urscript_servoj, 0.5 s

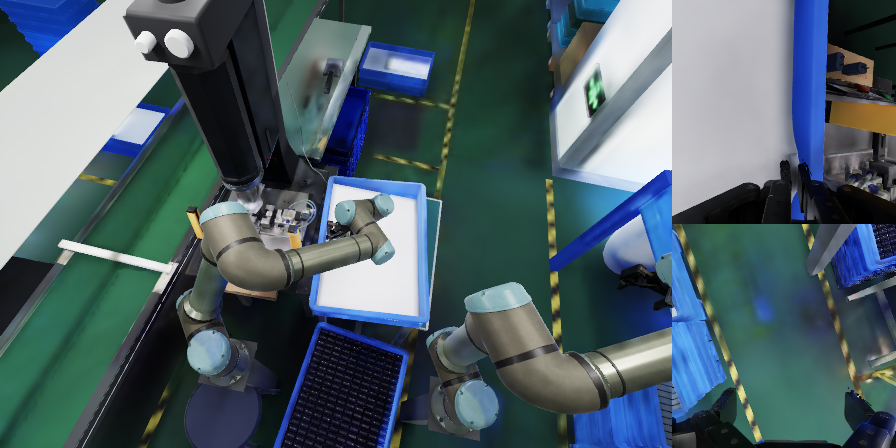R joints 25 -92 85 -83 -90 -39, 320 -758 382, 0 0 -100, 43 90 0, 88. L joints 39 -60 86 -85 -72 -59, 495 119 107, -6 58 -81, -4 81 59, 9. Camera -110 -15 1270, 50 9 -86, 18 -98 0
servoj([0.4415, -1.6115, 1.4795, -1.4517, -1.5756, -0.6827]) # right
rq_move(0) # right
servoj([0.6821, -1.0515, 1.4982, -1.4835, -1.2515, -1.0301]) # left
rq_move(230) # left

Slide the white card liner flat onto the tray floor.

servoj([0.6767, -1.0406, 1.4979, -1.4777, -1.2452, -1.0351]) # left
rq_move(255) # left
